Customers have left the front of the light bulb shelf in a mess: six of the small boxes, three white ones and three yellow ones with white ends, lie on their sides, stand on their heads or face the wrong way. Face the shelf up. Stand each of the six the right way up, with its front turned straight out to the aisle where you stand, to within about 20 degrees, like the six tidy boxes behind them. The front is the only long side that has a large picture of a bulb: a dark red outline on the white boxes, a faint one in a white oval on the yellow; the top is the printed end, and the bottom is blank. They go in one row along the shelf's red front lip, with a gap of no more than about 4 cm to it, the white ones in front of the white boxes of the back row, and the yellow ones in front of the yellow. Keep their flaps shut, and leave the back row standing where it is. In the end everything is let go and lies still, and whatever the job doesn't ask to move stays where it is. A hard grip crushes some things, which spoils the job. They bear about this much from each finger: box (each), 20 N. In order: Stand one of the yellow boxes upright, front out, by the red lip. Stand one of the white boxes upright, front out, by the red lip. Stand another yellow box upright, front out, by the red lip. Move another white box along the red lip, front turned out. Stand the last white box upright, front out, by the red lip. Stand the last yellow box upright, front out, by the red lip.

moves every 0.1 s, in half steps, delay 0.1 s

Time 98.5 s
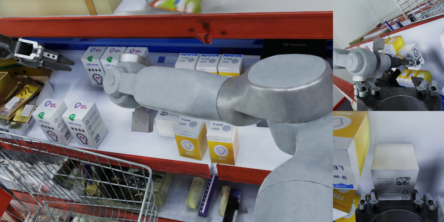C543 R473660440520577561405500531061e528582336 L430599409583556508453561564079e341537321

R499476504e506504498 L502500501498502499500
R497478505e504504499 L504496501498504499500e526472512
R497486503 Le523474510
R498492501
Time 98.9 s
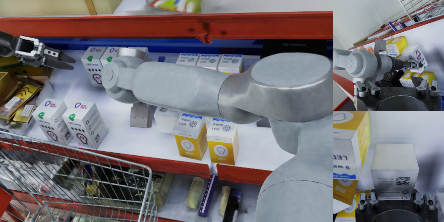C543 R473658440520577561405500531061e529581336 L431598409583555506455562564079e345534323

R498492501 L496504501
R499492502
R499492502
R499492504
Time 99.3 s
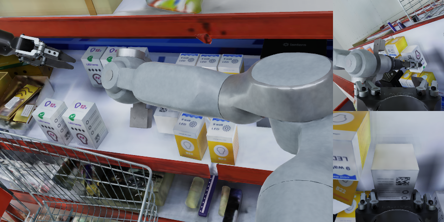C543 R473657440520577561405500531061e529581336 L430598409583555506454562564079e346533323

R501494502
hold
hold
hold
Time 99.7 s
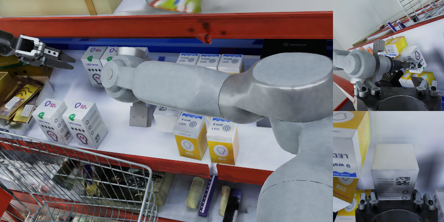C543 R473656440520576561405500531061e531581335 L430598409583555506454562564079e346532323

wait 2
R485482498509488502500
R469462494517478502500
R463452487523474502500 Le519474501
R457450485523472502500 Le526466503
R461454479523472502500
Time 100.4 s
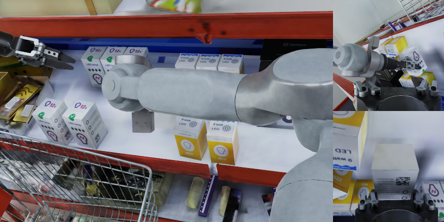C543 R466647438508566574401495515061e538579333 L430599410583555506454562564079e348530324

R464452481523470502500e548498479
R469458477523470500500e550502476 Le526470503
R472462474523472500500 Le535462505
R474466472523472500500
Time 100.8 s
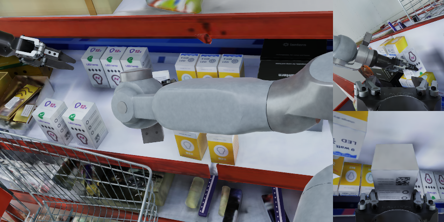C543 R459637434491552585400494493061e548578328 L430599409583555506454562564079e350527324

R479466475523470500500
R483468476523470500500
R486470473523472500500 Le532470504
R488472472523472500500 L512504499e538468509
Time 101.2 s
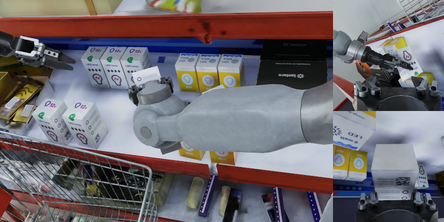C543 R455629428472536589404497471061e557576323 L430598410584555506455563563079e353525325

R490472472523472500500 L520516499
R497476472523474500500 L525520500
R498476469525474500500 L527520499
R500478469523474500500 L529518499e531486515
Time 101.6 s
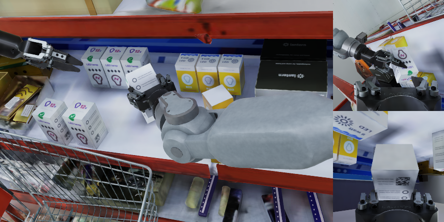C543 R453623422457522587411503455061e564576317 L434601410583556506454562563079e357522327

R502482468523472500500e536510465 L529518499e533484516
R500478471523472500500e530512467 L527520499
R503480474521476501500 L523522500
R488470478521478503500 L527518499
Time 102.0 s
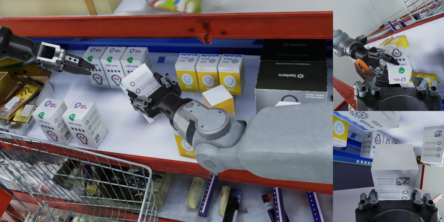C543 R452618414439507579422512439061e570577311 L439605410583556506454562564079e361522329

R480474480515482502500 L527516499
R485484490509490502500 L519510501
R485486498e500512500 L519512501e526492512
R482488501e496512501 L523516502e528492511
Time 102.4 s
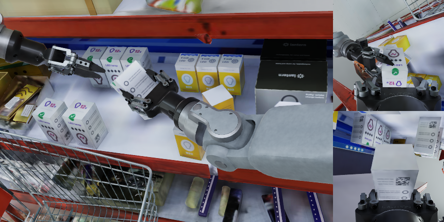C543 R449613410431499572429518432061e571577310 L444608410583555506454562564079e363522331

R479486499 L520518499
R483488498 L516514500
R487490499 L515510502
R487490499 L515510500
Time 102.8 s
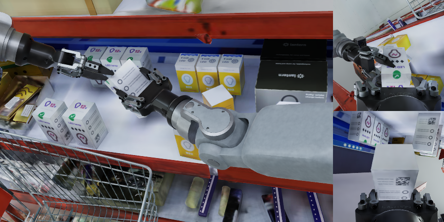C543 R446612410431499572429518432061e570578311 L448610410583555506454562564079e366522333

R487490499 L513510501
R487490499 L515508500
R488488501 L513508501
R492492500 L509504502
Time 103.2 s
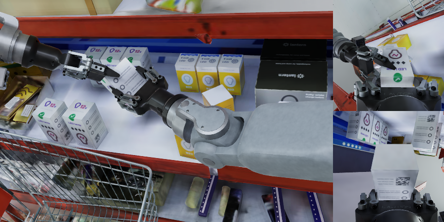C543 R444610410431499572429518432061e570578312 L451612410583555506454562564079e367523334

R496494499 L502502501
hold
hold
hold
hold
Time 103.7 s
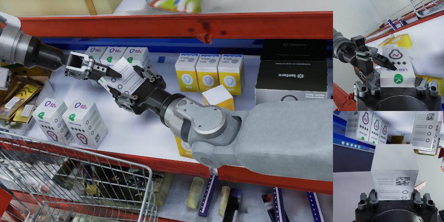C543 R443610409431499572429518432061e569578312 L451613410583555506454562564079e368523335

hold
hold
hold
hold
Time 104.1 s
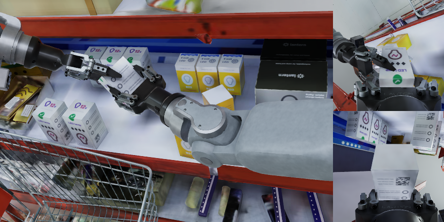C543 R443609410431499572429518432061e569578312 L451613410583555506454562564079e368522335

L501502502500500500495
L501504502500500500495
L501502502500500500494
L501500502500500500494
L501500502500498500494
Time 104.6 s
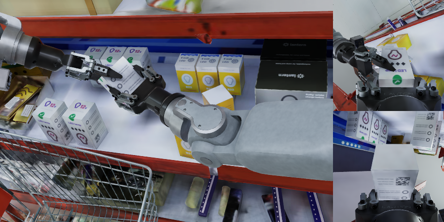C543 R443609410431499572429518432061e569578312 L451613410583555506454562564073e368522335

L501500502500498500494
L498502501500500500494
L498500501500500500494
L500500500500500500494
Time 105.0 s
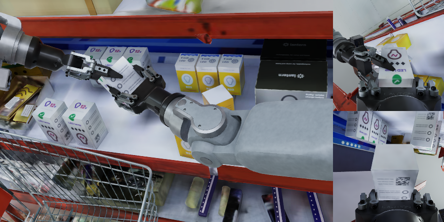C543 R443609410431499572429518432061e569578312 L451613410583555506454562563066e368522335

L502500499500500500494
L502500499500500500494
L501498498500500500494
L503498497499500498494
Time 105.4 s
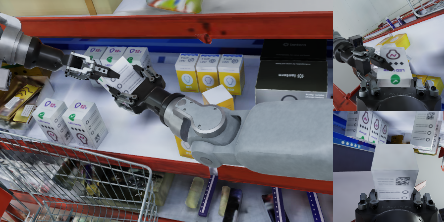C543 R443609409431499572429518432061e569578312 L451613411583556507453562563061e368522335

L503498497499500498495
L503498497499502498495
L503498497500502500507
hold
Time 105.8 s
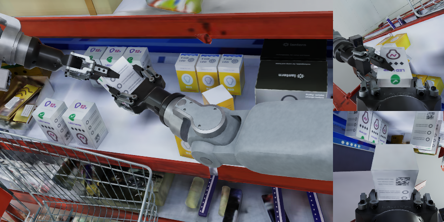C543 R443609409431499572429518432061e569578312 L451613411583555507454562563061e368522335

hold
hold
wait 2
R502502501499500498526
R504502499499500498526
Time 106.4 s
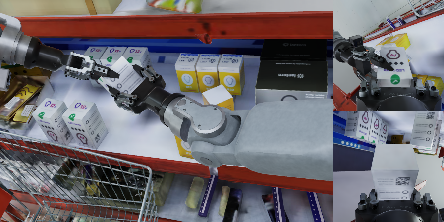C543 R443609409431499572429518432064e570578312 L451613410583555506454562563061e368522335

R523502477500500500519 L497502505
R542502456500500500505 L493502506
R548504448 L495502505
R544502447 L497502503
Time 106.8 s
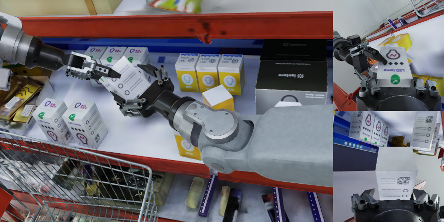C543 R449609405431499573429518433086e574577307 L451613410583555506454562564061e368522335

R543504453496500499500 L497502503
R544508457493502498500e538502440
R547512473488504495500e533498446 L494508502502494506500
R549520483481506493500 L490516503503490512500
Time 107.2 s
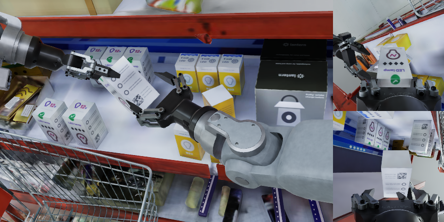C543 R460611396433504574428516433086e582575295 L450614411582557508451560563061e369521334

R549518497479510491500 L488522501505486517500
R548520502479510491500 L484530502506482521500
R545522505478510489500 L485532498504482524500
R548522510477510490500 L484534496504482524500
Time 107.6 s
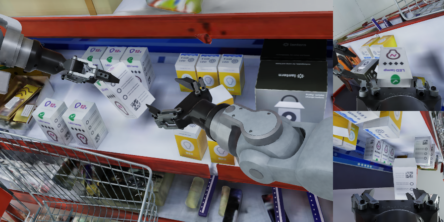C543 R469616397438519576424511436086e586572289 L447619413572566519438551559061e369517331

R544520511477510490500 L485532498506482523500
R547520514477512490500 L482534496506482523500
R548520516477512490500e502492493 L484534496504482524500
R551520520478512489500e501494496 L483534498504482524500
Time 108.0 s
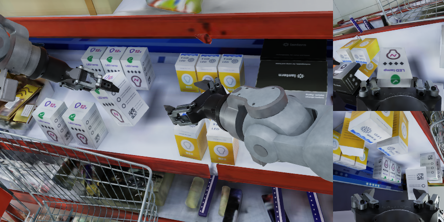C543 R479622400448540575419505441086e586567287 L442626414554578533420534550061e375510327

R551522520477512490500 L483534498507482525500
R550524518477512490500 L481536499507482525500
R549520520478512489500 L484538496504482524500
R549524520476512488500 L483538498504482524500
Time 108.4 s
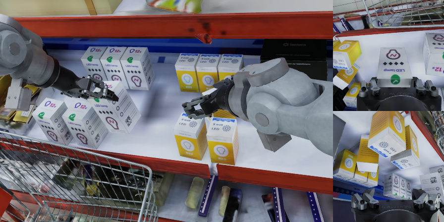C543 R487627403456554571415502447086e586565288 L438632416536583543410518540061e383506327

R547524522477512490500 L487542497506484521500e531504516
R546524525478512489500 L487542499505486517500e520512521
R531516516488508493500 L495526495500494508500
R521514517490506494500 L499522498502496506500
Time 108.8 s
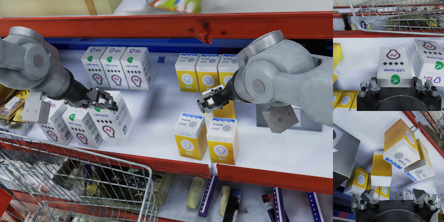C543 R496633408466568565412500453086e584563292 L435640416519585549405504530061e389507330

R523524515488506495500 L496524501502496508500
R524522519488506495500 L497530497500496506500e499518519
R517516510493506496500e486474518 L500516500e485516512
R509512510497504497500e486472516 L502512499
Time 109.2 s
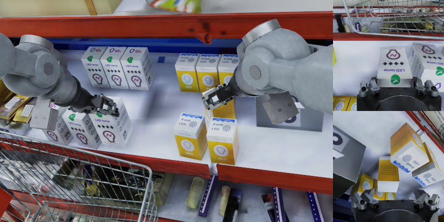C543 R499637411471574560410499457086e581561296 L434645416514586550404500527061e391509333

R506514509 L502512501
R505516511498500499500 L498514501
R505516509496500499500 L498512501
R504518507e486482516 L499512502501500502500
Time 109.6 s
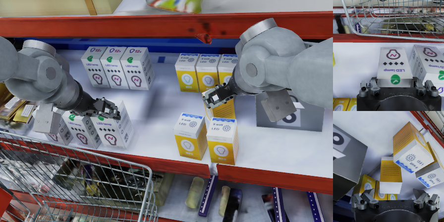C543 R500639413472575559410500457086e579558299 L434647416514585550404500527061e390511334

R504518507496502499500e486478516 L498514501e486514510
R506512507 L501510502e484514509
R505506505 L502504499
R502504501
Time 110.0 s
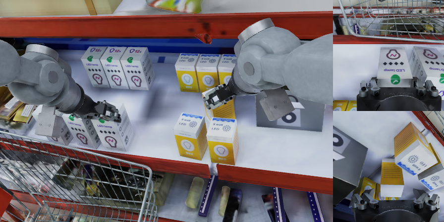C543 R500641414473577558409500458086e577556301 L434649416513586550404499527061e388513336

hold
R502504499
R502504499
R502504499
R502504499
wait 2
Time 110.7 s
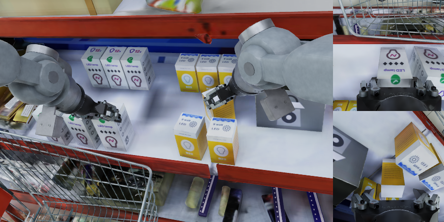C543 R500642414473577558409500458086e577556302 L434649416513586550404499527061e388513336

hold
hold
L500500500500500500519
L500498500500500500519
L497480488500498500514
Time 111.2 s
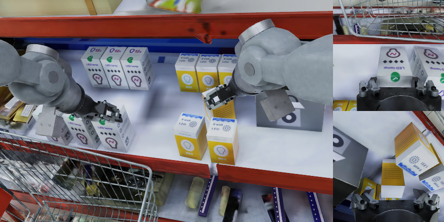C543 R500642414473577558409500458086e577555302 L434649416514585550404499527075e388512334

Re493480504 L494462477
R501494498499506498500e492476502 L495456472497498497500
R503486495499508498500 L495462474494498493500
R496490493500504500500 L497474482496498493500e467492478
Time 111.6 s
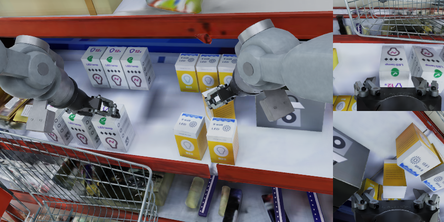C543 R501641414475577559408500461086e576553302 L433640412515586549403502526079e384508330

R498490492500506500500 L505482488490492484500e457506487
R498486492500510500500 L514484490481488476500
R495486495502506501500e496478499 L511482503489492482500
R494496500e491480505 L510486506491492484500
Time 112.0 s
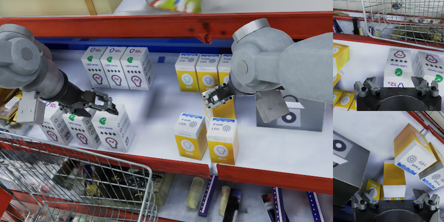C543 R501639414478577561406500466086e576552302 L434637410522587543403515520079e377509327

R497508503500502500500 L512490499487490481500
R495510505 L509488504487490481500
R498508507 L511490503487490481500
R498508507 L513490503487490481500
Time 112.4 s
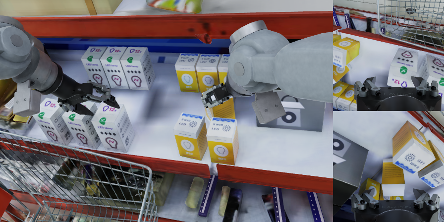C543 R500641414479577561406500467086e575551303 L437635410531588536405529511079e372511327

R498510507500502500500 L511490503487490481500
R499508504 L507494504491494488500
hold
hold
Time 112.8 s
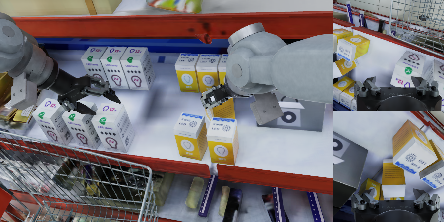C543 R500642415479576561406500467086e574551304 L438633411537587532407538505079e370513327

hold
hold
hold
hold
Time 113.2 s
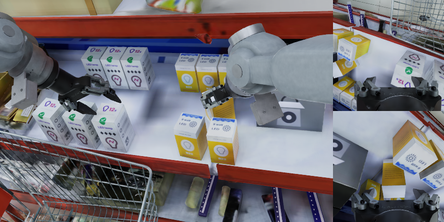C543 R500642415479577561405500467086e574552305 L438633410537587532408538505079e370513327

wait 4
R492520515498494501495
R485542531498488501495
R490554534500492500491
R498548530500500500491
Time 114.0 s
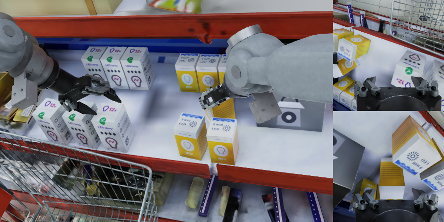C543 R498648420475576560407500462080e571553308 L438634410537587532408538505079e370513327

R496528518498502499491
R497516511500500500491
R498514509500500500491
R499512504498500501491
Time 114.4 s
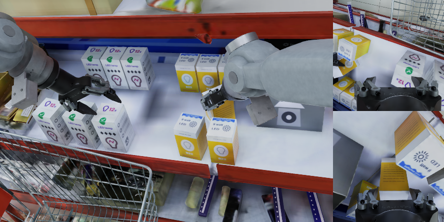C543 R497652423476576560407500463068e569556312 L438634410537587532408538505079e370513327

R498506501498500501491
R501504498500500500491
R499504498500500500491
R499504498500500500491
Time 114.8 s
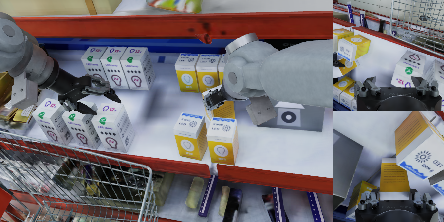C543 R497652424476577560407500463056e568556312 L438634410537587532408538505079e370513327

R499504496500500500491
R499502498500500500491
R499502498500500500495
R499474498500500500495
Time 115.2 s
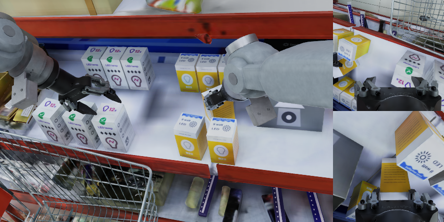C543 R497652424476576560407500463054e568556312 L438634410537587532408538505079e370513327

R499446498500500500495
R499450504502500499506
R498474507
hold
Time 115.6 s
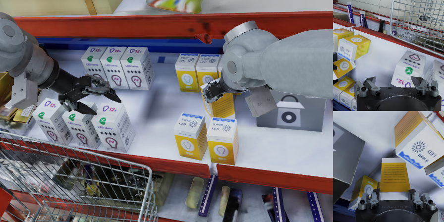C543 R497646423476577560407500463054e569554311 L438634410537587532408538505079e370513327

R498496501
R499496502
R501496502
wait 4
L510494499491494490495
L523486500482488478495
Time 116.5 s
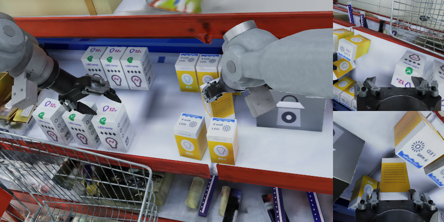C543 R497646423476577560407500463054e569553311 L439633410539587530409541502078e369514328

L525484508481484474500
L523486510481484474500
L524488506481484474500
L523486508481484476500e475534513
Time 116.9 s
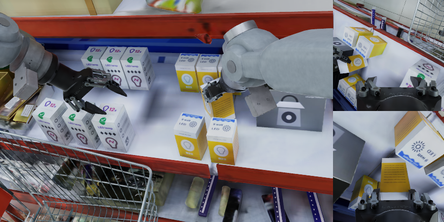C543 R497646423476577560407500463054e569553310 L444631410551583523417555487074e367517330

R498486499503502512500 L524488506479484477500e473538514
R497474495509502525500e530506467 L524488506479484475500
R497470490510504528500 L522488506477484477500
R498476486509504527500 L522490506477482477500
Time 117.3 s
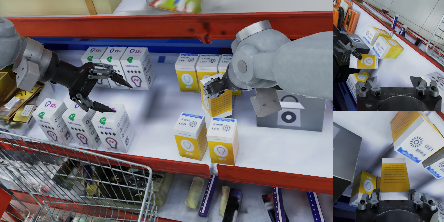C543 R498640423468570564407490465054e574555306 L450628411565575516433565465074e363525333

R493472489510504528500 L522490506479484477500e472544510
R495474489508504529500 L521492503478484479500e461552508
R495474489508504531500 L522488506477482477500
R497474490510504528500 L528484505479484477500
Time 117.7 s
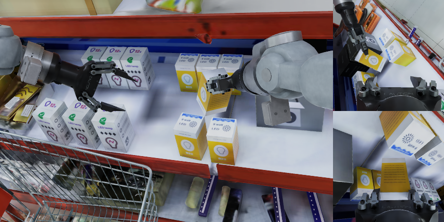C543 R498633422457557570410473466054e580559298 L456626412575565513450568447074e359533335

R497476488510504528500 L524492504477484477500
R495474489510504528500e522536467 L524492504477484477500e466556505
R496476486508504529500 L522492504477484477500e459566501
R494474487508502529500 L524484504479484475500
